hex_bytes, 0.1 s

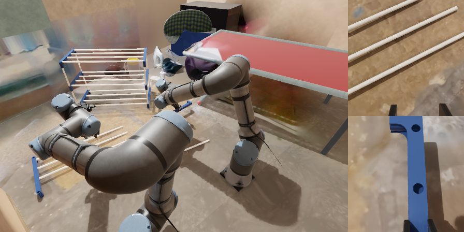R 22 841 1115, 36 88 31, 66 0 -75, 20. L -441 680 668, -5 94 34, 99 0 15, 45. Camera 926, -1 63 77, 100 1 0

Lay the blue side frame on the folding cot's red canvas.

8A78436D1800800800FFE8008008008008008007D6
